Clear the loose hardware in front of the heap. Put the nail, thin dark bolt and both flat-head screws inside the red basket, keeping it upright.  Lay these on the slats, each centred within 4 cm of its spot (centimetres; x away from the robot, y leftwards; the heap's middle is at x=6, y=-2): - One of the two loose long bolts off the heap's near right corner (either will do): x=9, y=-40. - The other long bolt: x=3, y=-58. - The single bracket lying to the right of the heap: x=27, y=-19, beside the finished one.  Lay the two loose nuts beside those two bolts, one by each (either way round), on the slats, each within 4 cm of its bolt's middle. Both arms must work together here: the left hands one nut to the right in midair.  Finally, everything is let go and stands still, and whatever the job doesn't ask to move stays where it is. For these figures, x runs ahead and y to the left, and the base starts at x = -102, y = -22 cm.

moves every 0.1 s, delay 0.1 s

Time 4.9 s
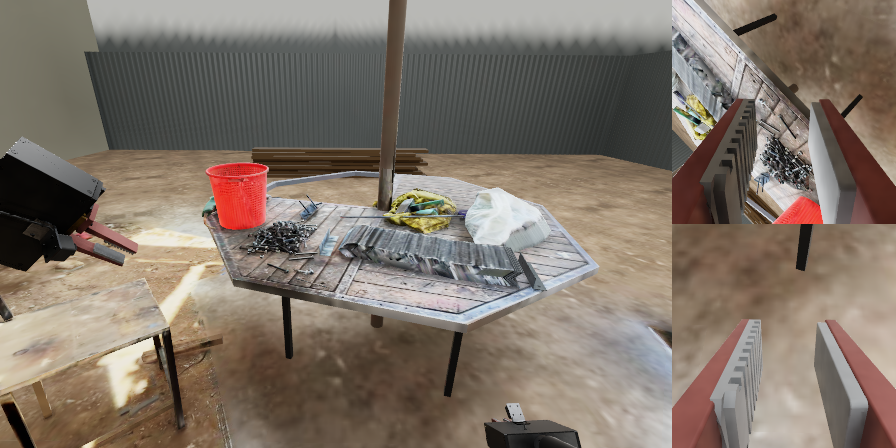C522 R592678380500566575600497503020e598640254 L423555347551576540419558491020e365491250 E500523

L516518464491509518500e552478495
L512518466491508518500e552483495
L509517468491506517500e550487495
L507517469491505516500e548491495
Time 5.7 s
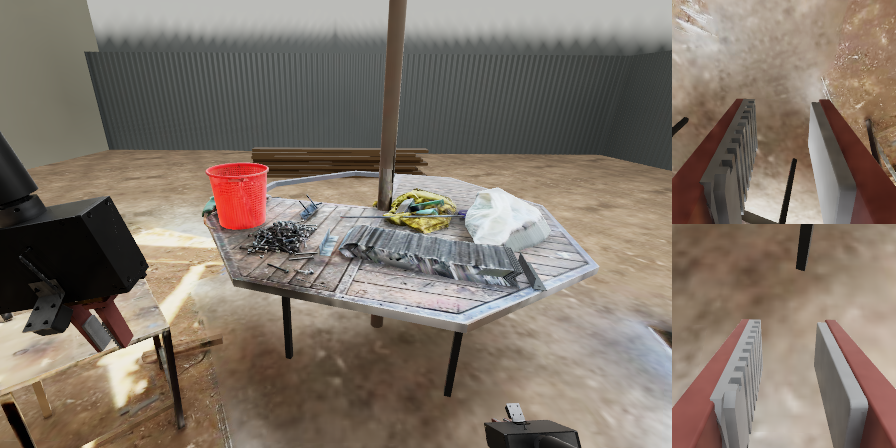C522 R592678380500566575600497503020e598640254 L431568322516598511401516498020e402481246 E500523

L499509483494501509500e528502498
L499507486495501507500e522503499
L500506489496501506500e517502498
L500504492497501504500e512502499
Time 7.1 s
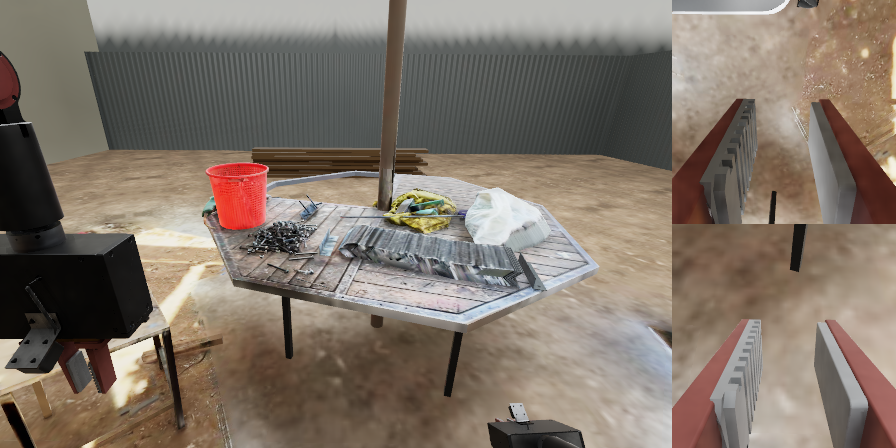C522 R598678380504565576600493501020e601640253 L431573313501600500400501500020e416482245 E500523

R557490500505505490500e523497492
R568484499506505488500e528495490
R578477497507505485500e533493488
R585469495508505482500e537490486
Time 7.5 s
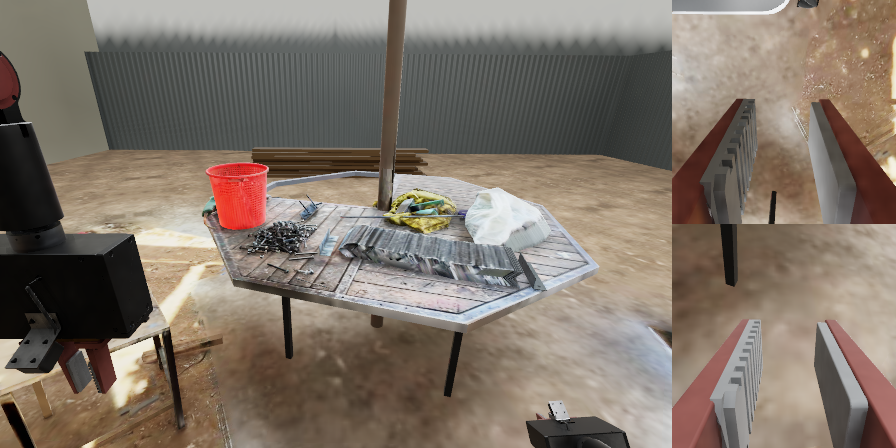C522 R623672380518557580597478493020e611638249 L431573313501600500400501500020e416482245 E500523

R589459493509505480500e540486484
R590448490510504477500e542482482
R589436487510503475500e545477480
R583424486510501473500e547471480
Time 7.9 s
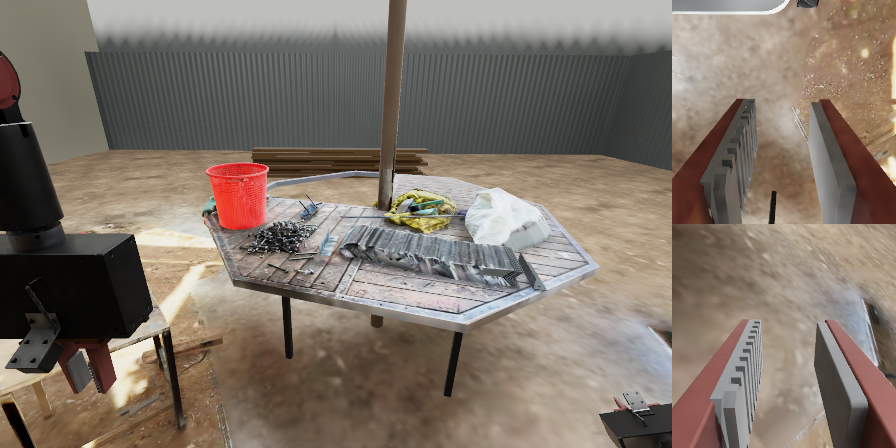C522 R666649376541532585582447481020e630629241 L431573313501600500400501500020e416482245 E500523

R574412485510499470500e547466479
R560402486509497468500e546460479
R543396487509494468500e543454480
R527391488508492466500e541447480
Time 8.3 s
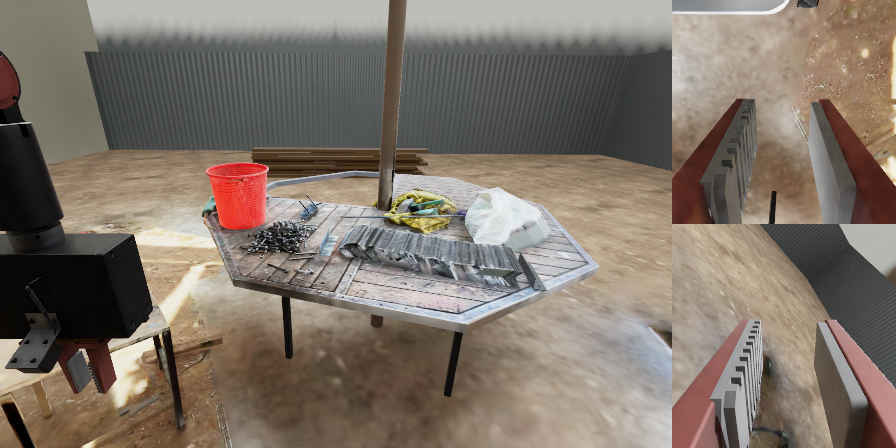C522 R692608370544498590551418474020e649613232 L431573313501600500400501500020e416482245 E500523

R506391491506489464500e537442483
R486396494503487464500e532438485
R467402497502484463500e527432488
R449413499500482463500e521430492
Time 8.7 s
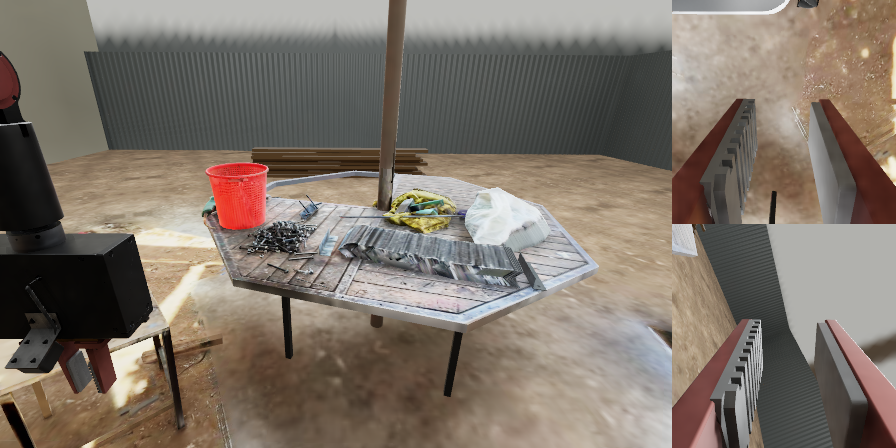C522 R688562367517474595507404473020e663586226 L431573313501600500400501500020e416482245 E500523

R434427500497481463500e515425495
R423446500495480464500e507426500
R415461498493478464500e500425504
R412479497490478464500e494426509
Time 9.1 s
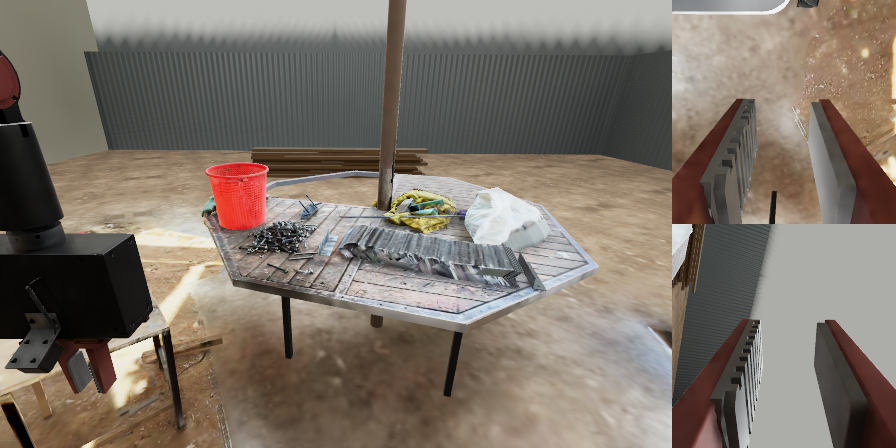C522 R656536367474483595464411474020e667555226 L431573313501600500400501500020e416482245 E500523

R411496494488478464500e487428512
R415511489486478465500e481431516
R421522484485478467500e475435519
R431532480484480468500e470441521
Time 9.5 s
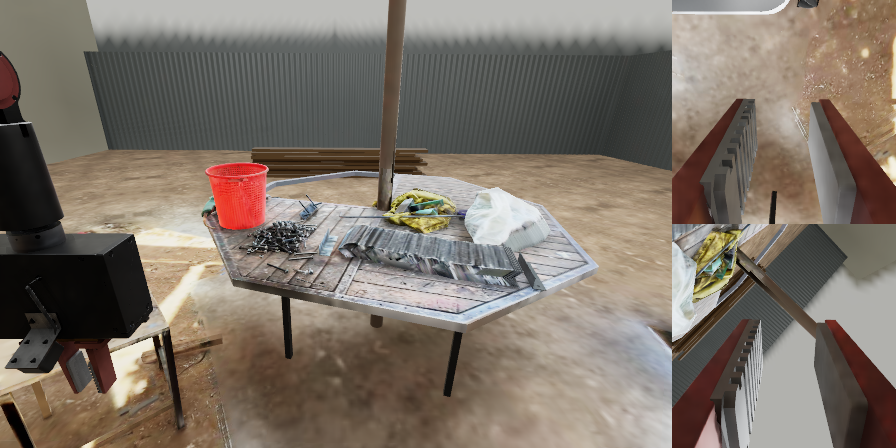C522 R623538363447518583434430473020e662529230 L431573313501600500400501500020e416482245 E500523

R440538475483481468500e466445522
R451542471482482469500e463451524
R461543469482483471500e461457525
R471541468483484473500e460464524
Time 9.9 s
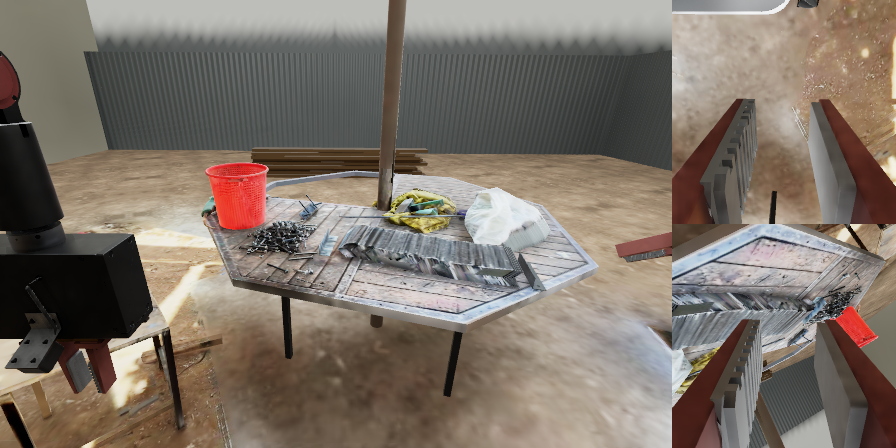C522 R597558350447568552415461464020e645505241 L431573313501600500400501500020e416482245 E500523

R479538467483486474500e459468523
R486533467484488475500e460474522
R492528468485488477500e461479520
R497523472486490479500e464484518
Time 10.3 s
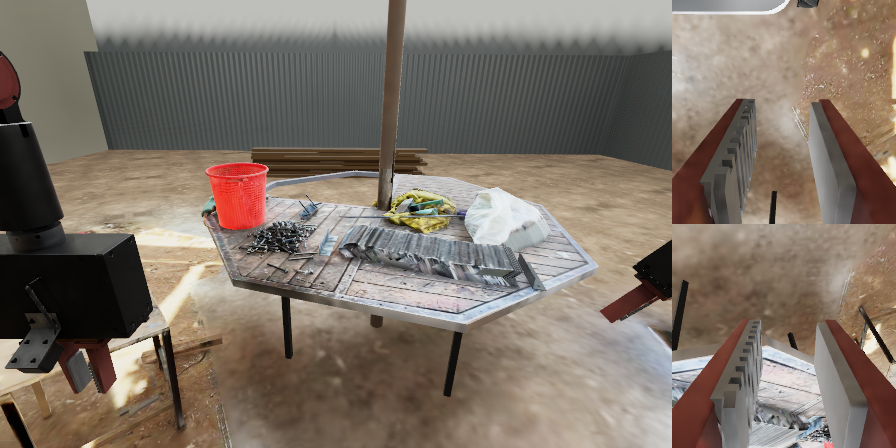C522 R590572336470593523413483453020e629493250 L431573313501600500400501500020e416482245 E500523

R499518475488492481500e467487516
R501514478490493484500e471490513
R502511482492494487500e476493511
R502508486493495490500e481496509
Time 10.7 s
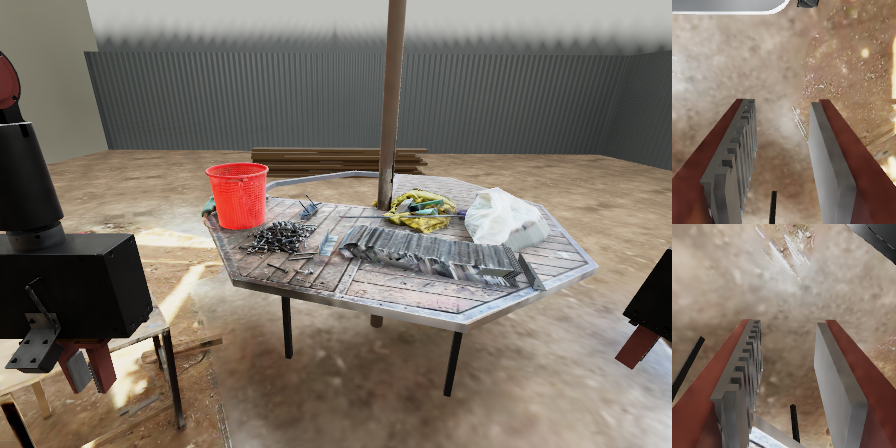C522 R590579326492600506416497446020e617488256 L431573313501600500400501500020e416482245 E500523

R501504491495497493500e486497507
R501502495498499496500e493499503
R501501498e498500501
hold
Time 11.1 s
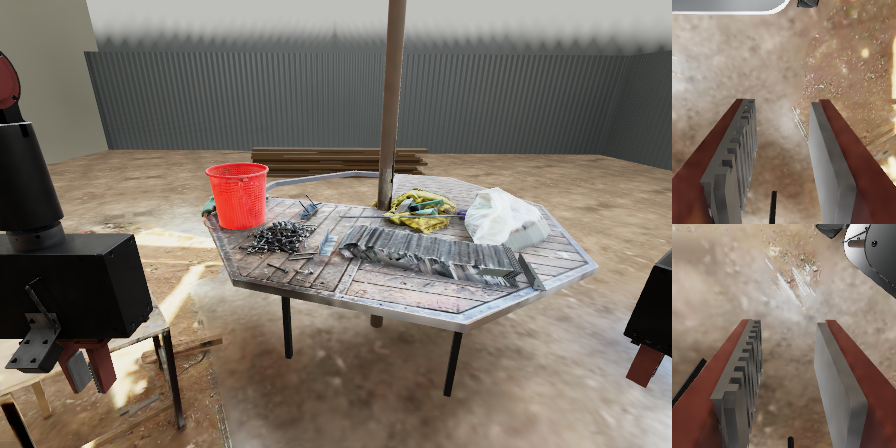C522 R590580324499600501418500443020e612487258 L431573313501600500400501500020e416482246 E500523

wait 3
B505502498
B509503497
B514505496
B517507496
B518507496
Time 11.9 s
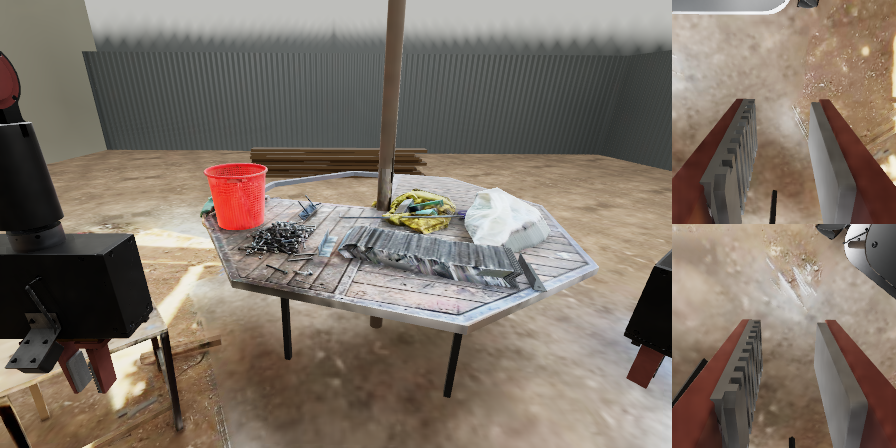C522 R593579326499600501418500443020e615486260 L433572315501600500400501500020e419481247 E500523

B518507496
B518507496
B517507495
B517508495
